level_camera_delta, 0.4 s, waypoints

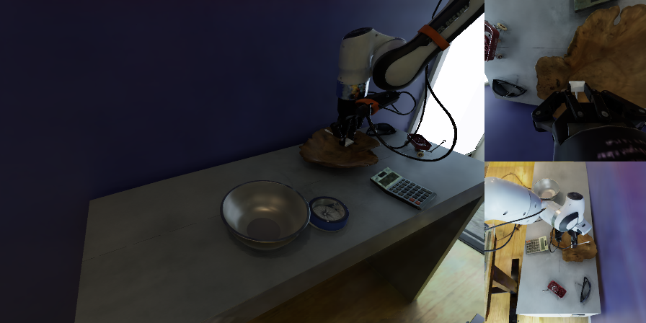R 359 379 743, 16 98 10, -87 19 -46, 37. Camera 436, -1 53 85, 100 2 0

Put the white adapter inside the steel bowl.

R462435449501498502463
